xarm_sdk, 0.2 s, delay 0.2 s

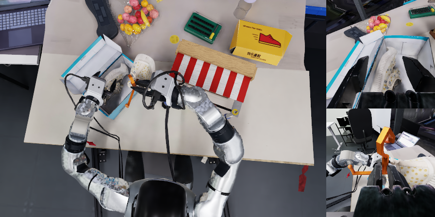R 321 126 335, 13 96 -25, 99 -14 0, 10. L 386 271 146, 90 -13 -42, -23 -95 -21, 60. Camera 154 24 919, 19 3 -98, 17 -99 1
right.set_servo_cartesian([320.7, 125.8, 335.1, -178.9, -75.5, 80.9])
right.set_gripper_position(106)
left.set_servo_cartesian([385.6, 271.3, 146.4, -153.1, -62.1, -38.0])
left.set_gripper_position(610)

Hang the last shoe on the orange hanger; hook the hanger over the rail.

right.set_servo_cartesian([320.3, 109.9, 325.3, -177.7, -74.5, 81.3])
right.set_gripper_position(0)
left.set_servo_cartesian([405.0, 266.7, 129.6, -157.7, -44.4, -43.4])
left.set_gripper_position(595)
